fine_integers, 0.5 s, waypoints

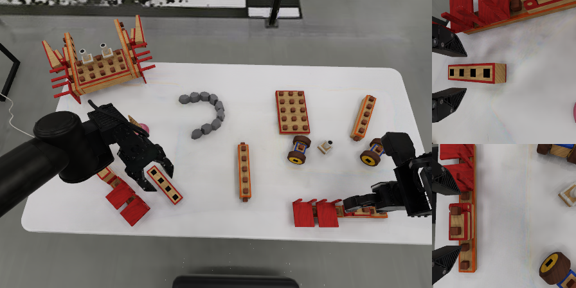R 325 -292 63, -4 4 -100, 2 -100 -4, 77. L 389 243 51, -25 -24 -94, 70 -71 0, 49. Camera 213 86 740, 39 1 -92, 2 -100 0
32480,-29210,6254,-31026,-285,563,7697,38913,24298,5060,27465,11204,-4944,4918

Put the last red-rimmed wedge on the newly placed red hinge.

32468,-29183,6246,-31024,-290,549,7723,38262,23503,1899,27379,11161,-5134,4968
